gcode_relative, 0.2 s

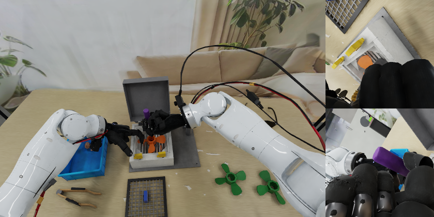R 506 62 207, 66 65 -38, 70 -71 0, 18, tips -9 -118 221, -9 -153 193, -1 -115 125, 6 -114 112, 16 -123 108. L 432 137 113, -56 -54 -63, 82 -29 -49, 78, tips -42 95 208, -20 194 203, 0 121 121, 2 119 99, 18 123 95. Camera 87 -23 721, 68 5 -74, 1 -100 -5

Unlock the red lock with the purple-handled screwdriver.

T1 G91 G1 X-0.9 Y1.5 Z-5.9 A0.7 B0.1 C0.1 S0.0
T2 G91 G1 X-1.3 Y-1.5 Z-16.4 A0.0 B0.0 C0.0 S80.5
